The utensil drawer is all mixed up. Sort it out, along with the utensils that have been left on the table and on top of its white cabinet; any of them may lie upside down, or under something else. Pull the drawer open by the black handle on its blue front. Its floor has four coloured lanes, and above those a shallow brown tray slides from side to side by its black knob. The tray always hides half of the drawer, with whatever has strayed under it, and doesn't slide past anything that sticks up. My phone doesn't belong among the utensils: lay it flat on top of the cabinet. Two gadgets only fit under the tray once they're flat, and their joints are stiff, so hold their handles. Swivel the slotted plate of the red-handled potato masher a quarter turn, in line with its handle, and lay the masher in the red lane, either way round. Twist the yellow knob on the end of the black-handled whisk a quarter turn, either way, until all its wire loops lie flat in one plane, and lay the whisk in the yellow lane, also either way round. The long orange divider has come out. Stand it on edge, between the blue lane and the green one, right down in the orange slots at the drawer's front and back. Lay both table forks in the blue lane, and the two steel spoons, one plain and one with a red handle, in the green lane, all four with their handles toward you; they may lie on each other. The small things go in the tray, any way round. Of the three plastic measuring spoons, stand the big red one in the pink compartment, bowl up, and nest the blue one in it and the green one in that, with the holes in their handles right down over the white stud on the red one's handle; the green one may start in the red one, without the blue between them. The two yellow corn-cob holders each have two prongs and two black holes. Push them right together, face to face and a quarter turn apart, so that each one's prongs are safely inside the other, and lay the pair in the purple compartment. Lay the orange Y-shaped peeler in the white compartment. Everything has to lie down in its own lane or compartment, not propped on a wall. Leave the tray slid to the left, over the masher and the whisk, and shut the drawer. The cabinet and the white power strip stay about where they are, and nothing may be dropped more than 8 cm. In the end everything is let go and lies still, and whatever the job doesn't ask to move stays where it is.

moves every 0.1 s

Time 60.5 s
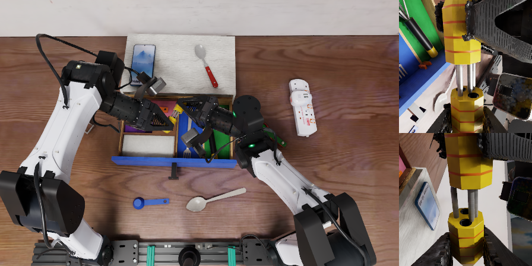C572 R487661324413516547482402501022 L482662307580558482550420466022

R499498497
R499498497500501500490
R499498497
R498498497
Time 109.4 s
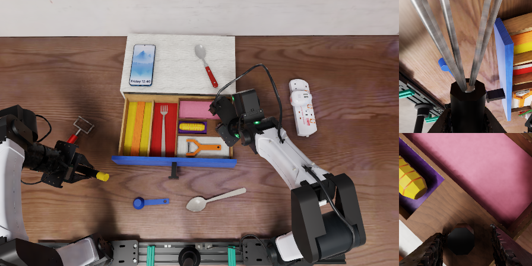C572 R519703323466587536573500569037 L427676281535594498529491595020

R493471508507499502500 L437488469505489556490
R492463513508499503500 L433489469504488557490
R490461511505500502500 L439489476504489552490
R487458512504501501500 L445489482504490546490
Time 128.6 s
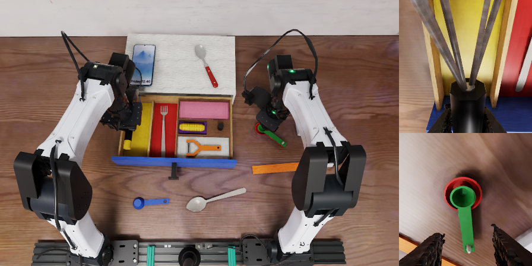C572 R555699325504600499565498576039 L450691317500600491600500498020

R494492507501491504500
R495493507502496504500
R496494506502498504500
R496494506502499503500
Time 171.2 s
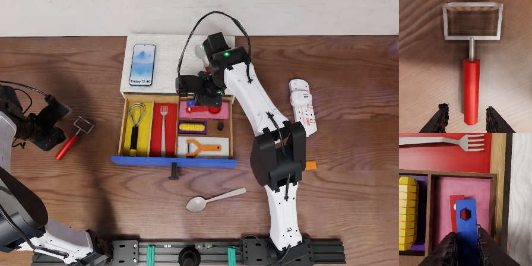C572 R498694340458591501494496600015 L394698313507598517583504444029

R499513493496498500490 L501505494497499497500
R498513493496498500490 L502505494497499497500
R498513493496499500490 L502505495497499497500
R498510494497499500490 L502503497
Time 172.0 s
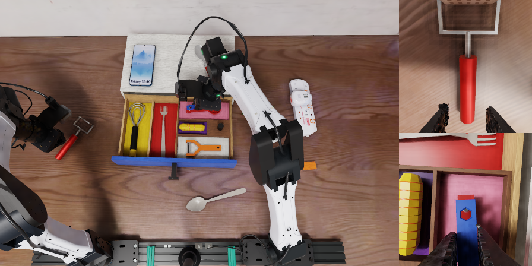C572 R498698338459591497493500600015 L394700311509599514583501445029

R499498501
R499498501
R500498501
hold
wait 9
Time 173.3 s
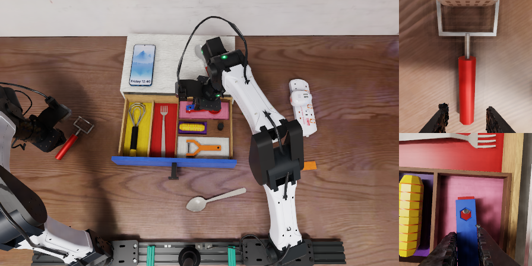C572 R498698338459591497493500600015 L394700312509598515583500445029

R500499500 L500500500500500501512
R500499499500501501490 L500500500500500501512
L500500500500500500506
R499499498
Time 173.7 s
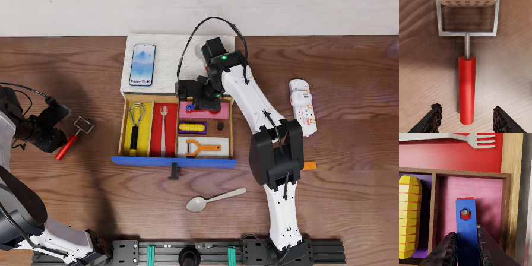C572 R498698339458591497492499600015 L394700312509598515583500445041

R499498499
R499498499500501502490
R499498499
R500498498
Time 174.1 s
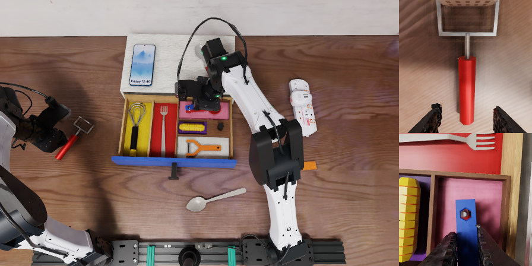C572 R497699339457590498492499600015 L394700312509598515583500445041

R501496498
R501496499
R501496499
R501495500
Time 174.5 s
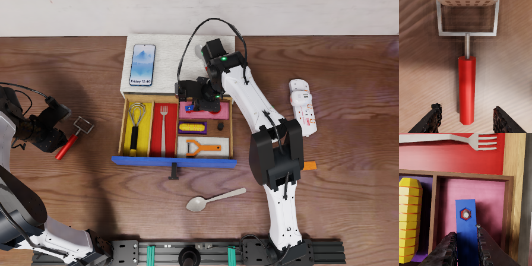C572 R497699338457590497492500600015 L394700312509598515583500445041

R500495500
R500495500
R500495500
R500496500
R500496500
R500497500
hold
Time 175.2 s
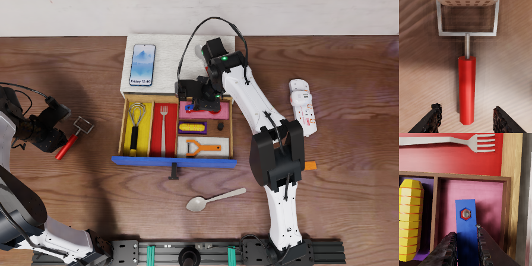C572 R497698338456590498493499600015 L394700312509598515583500445041

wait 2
R501501499
R502502498499501499490
R501503499
R501503500
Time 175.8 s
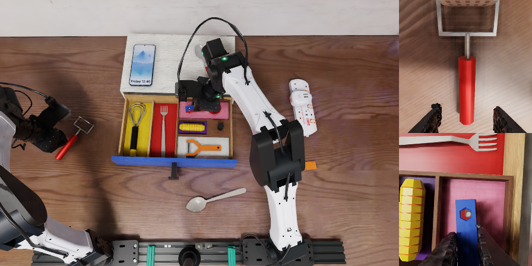C572 R497698338457590497493500600015 L394700312509598515583500445041

R501504501
R501505501
R500504502501500500490
R500504502
R500503502
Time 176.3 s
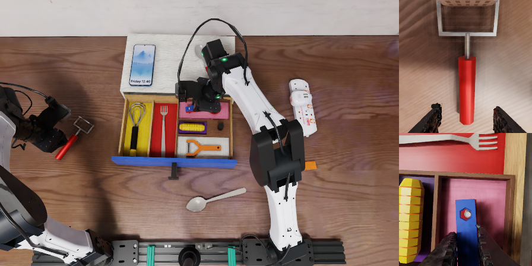C572 R497699338457590497494500600015 L394700312509598515583500445041

R501502502
R500502502
R500502501
hold
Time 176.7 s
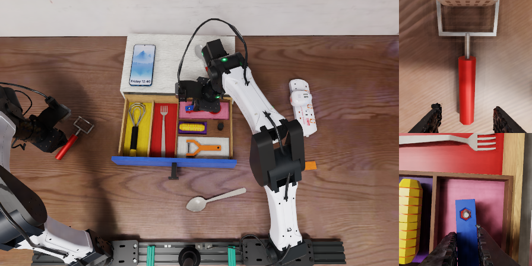C572 R497699338456590498494499600015 L394700312509598515583500445041

R501502500
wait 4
R501502500
R501504499499500500490
R501504499
R501504500
R500504501500500501490
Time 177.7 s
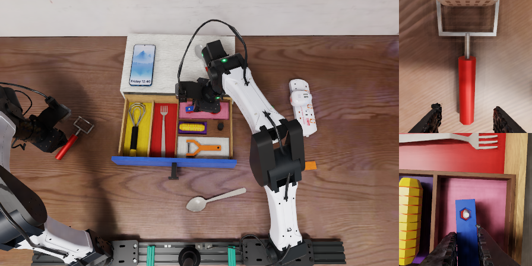C572 R497700338457590497494500600015 L394700312509598515583500445041

R500504501
R500503500
hold
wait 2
R500500501500500501514
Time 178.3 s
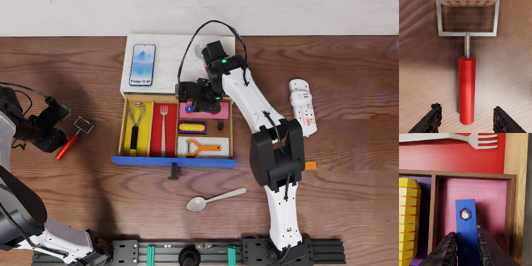C572 R497701338456590498494499600016 L394700312509598515583500445041

R500498502501500501508
R499493505502501501505
R498489508504500501500
R497476511505500502500
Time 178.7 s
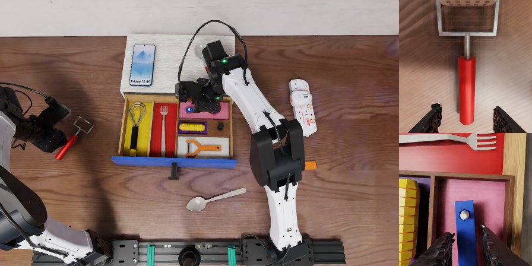C572 R497700338456590498494499600023 L394700312509598515583500445041

R496462514507500502500
R500453510505500501500
R505453503502501500500
R518462503503501497500
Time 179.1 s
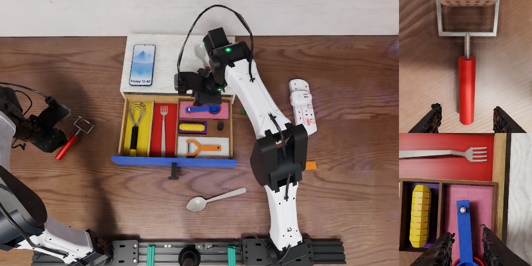C572 R498687339455589499494499600023 L394700312509598515583500445041

R529471506504501496500
R549485507504500492500
R563494508504500488500
R574507507503499485500
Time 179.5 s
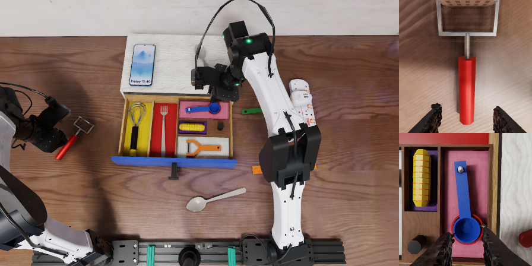C572 R513685341461592499498500600023 L394700312509598515583500445041

R578516503501498483500
R576524498499497483500
R574528496498497483500
R562526499500496486500
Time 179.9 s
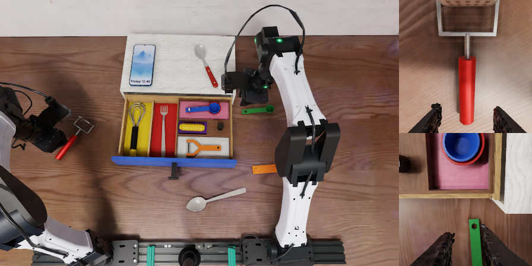C572 R536693341473596496500504600023 L394700312509598515583500445041

R551524504503496487500
R534518505504496490500
R522512503502496492500
R513505501501497494500
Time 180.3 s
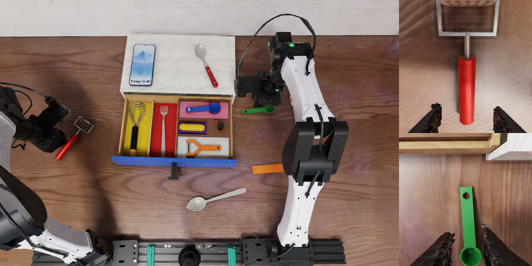C572 R546699342479598499499501600023 L394700312509598515583500445041

R509502501501497496500
R507502500501498496500
R506502500500499496500
R506502499500499496500
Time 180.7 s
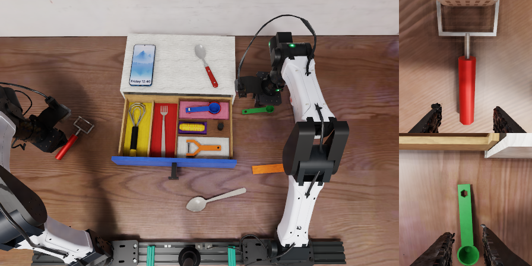C572 R547699343480598500497500600023 L394700312509598515583500445041

R506501499500499496500
R505501499500499497500
R503501499
hold
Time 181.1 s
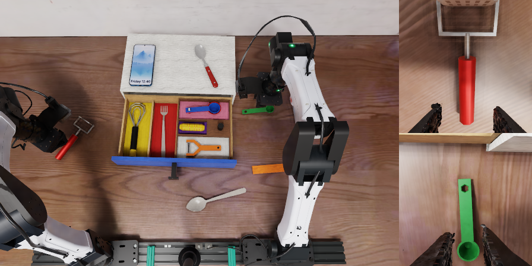C572 R548700343483599500497500600023 L394700312509598515583500445041

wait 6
R499498500
hold
hold
R499498500
hold
hold
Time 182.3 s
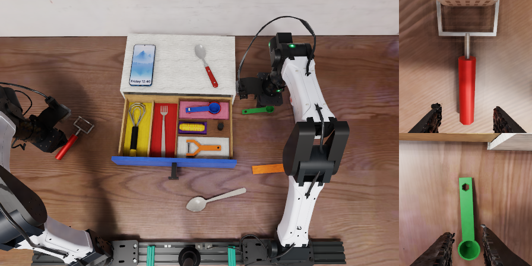C572 R548700343483599499496500600023 L394700312510598515583500445041

hold
hold
hold
R501513495497500500515
R503526489495499500515
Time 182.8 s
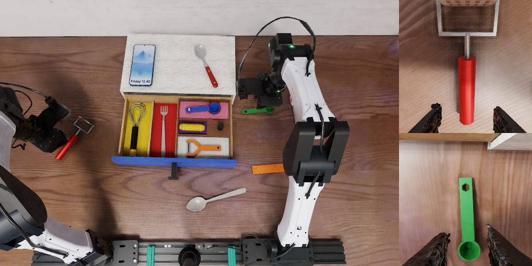C572 R548700343483599500496500600030 L394700312510598515583500445041

R503535492495499500507
R504537497497499500500
R503534502500500500500
R503534501499500500500
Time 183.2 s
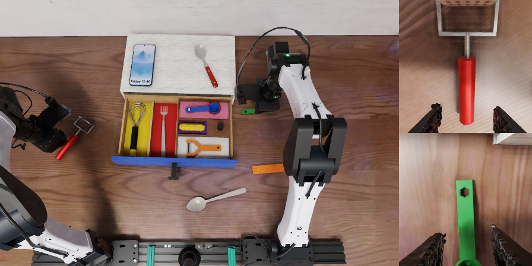C572 R549708343483599501496498600037 L394700312510598515583500445041

R503528499
R503523499497500501500
R502522497496500501500
R502521495495500501500
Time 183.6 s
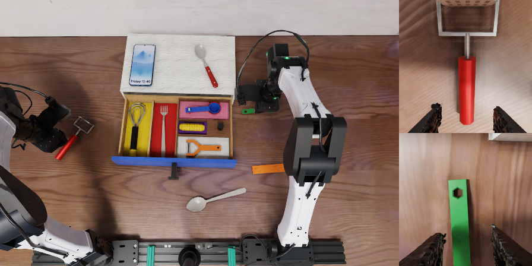C572 R549711344484599504496495600037 L394700312510598515583500445041

R501520495495500501500
R501520495495500501500
R501520495495500501500
R501519495495500501500
R500517495495500501500
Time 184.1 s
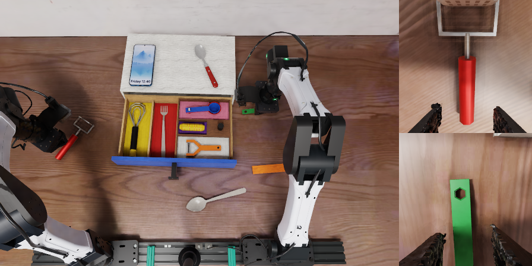C572 R549714343483599502496498600037 L394700312510598515583500445041

R500512497497500500500
R499505499
hold
hold
hold
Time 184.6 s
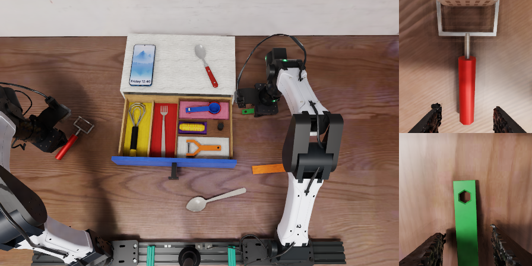C572 R550716343483599500496500600037 L394700312510598515583500445041

R499499500500500500462
R499499500500500500462
R499496502501500500486
R499492503502500500486
R499482507505500500486
R500472512508500500490
R497455509509500501490
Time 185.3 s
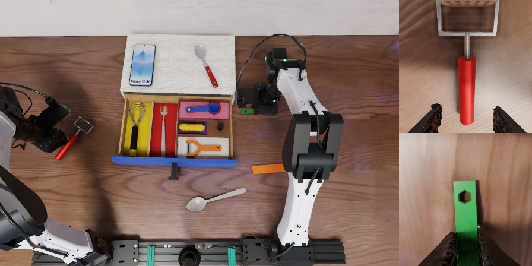C572 R549716343483599499496500600015 L394700312510598515583500445041

R495438506510499502490
R486417499514499503490
R479404494518499505490
R467409495523500506490
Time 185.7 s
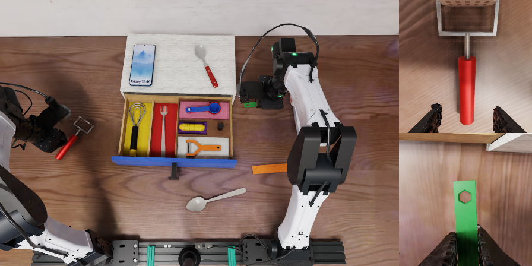C572 R547696341481598510496489599015 L394700312510598515583500445041

R453425496524499507490
R438451501519499507490
R431468503513500506490
R428479504506502505490
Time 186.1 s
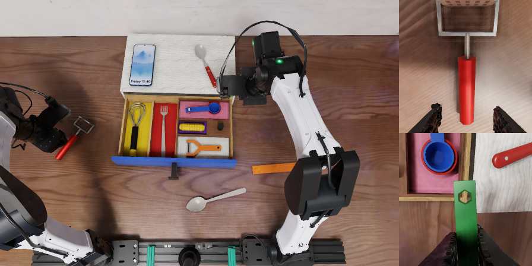C572 R527683342474592528492469595015 L394700312510598515583500445041

R428482504502503503490
R437492509497505501490
R446505512491505498490
R464519502484506495490
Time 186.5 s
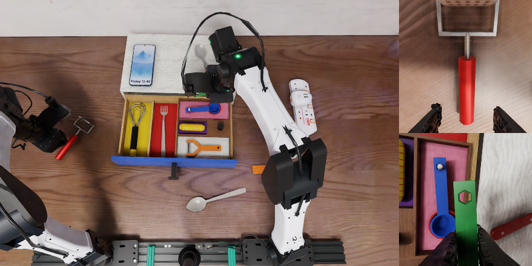C572 R506684342473594518490478597015 L394700312510598515583500445041

R476524495482505493490
R488518488484504492490
R494512486488503493490
R496509494495503496490
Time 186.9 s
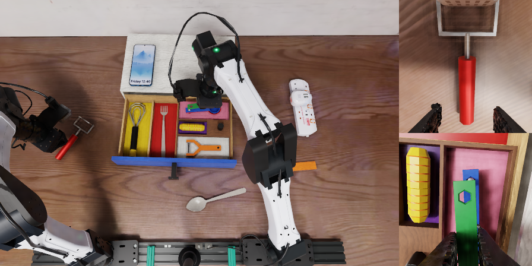C572 R503694337481598497492502600015 L394700312510598515583500445041

R495509502
R495508506503502499490
R495509505503501499490
R497507500
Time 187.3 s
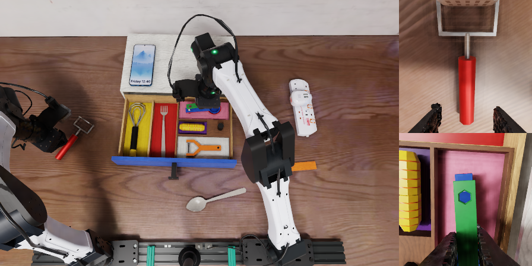C572 R502696339480598499493500600015 L394700312510598515583500445041

R498503499
R498501498
R498501498
R498501498
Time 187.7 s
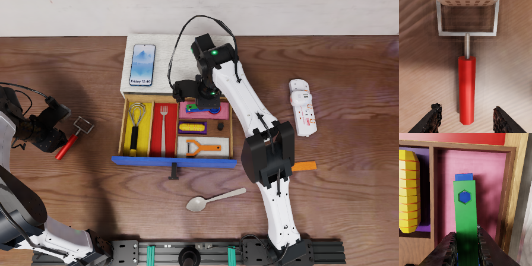C572 R502697339480598499493500600015 L394700312510598515583500445041

R498500499
R498499499
hold
hold
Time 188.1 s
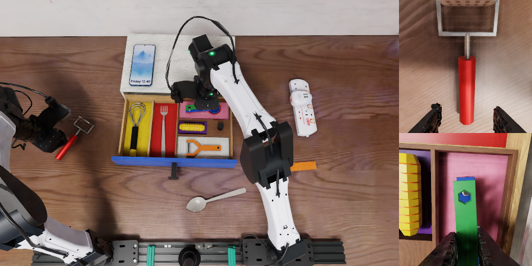C572 R501697338481598499493500600015 L394700312510598515583500445041

hold
hold
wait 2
R499499499
R499500499
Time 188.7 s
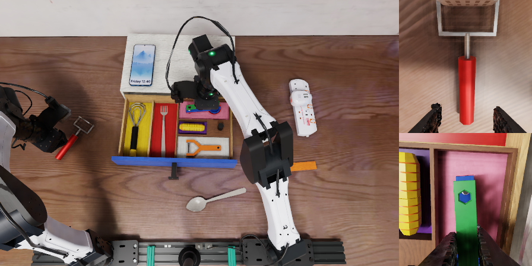C572 R501697338482598499493500600015 L394700312510598515583500445041

R499501499500501500490
R498501499
hold
hold
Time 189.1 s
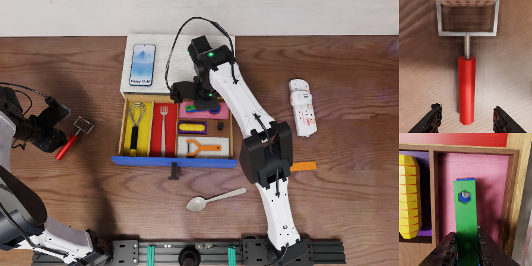C572 R501698338482598499494500600015 L394700312510598515583500445041

hold
hold
hold
hold
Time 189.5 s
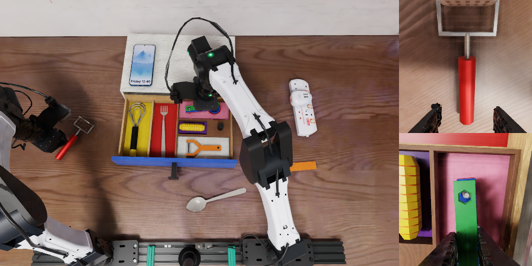C572 R501698338482598499494500600015 L394700312510598515583500445041

R500498500
R500498501
R500498501
R500497501
R500497501
R500497501
R500497501
R500497501
R500497501
R500498501
R500497501
R500497501
R500498501
R500498501
R500498501
R500498501
R500498501
R500498501
R500498501
R500498501
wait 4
R500500499
R501500499
R501501498500501499490
R502502498
R502503498
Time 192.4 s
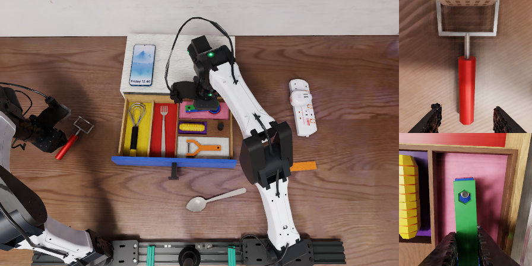C572 R501697338482598500494499600015 L394700312510598515583500445041

R502505498
R502507497
R502508497
R502507496
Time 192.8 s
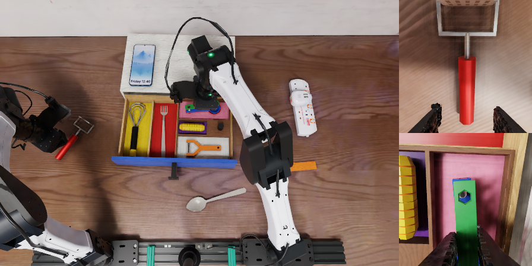C572 R501698339482598501494498600015 L394700312510598515583500445041

R501507497
R502507497
R502507497
R502507497
R502507497
R502506497
R501504498
R500502499
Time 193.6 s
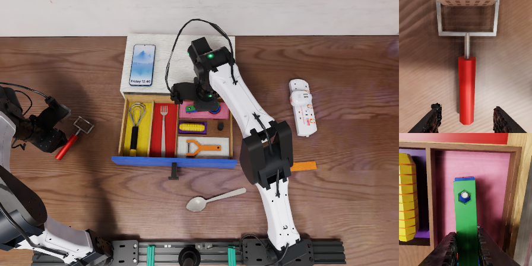C572 R501699338483598500494499600015 L394700312510598515583500445041

hold
hold
R500502499
R500502499
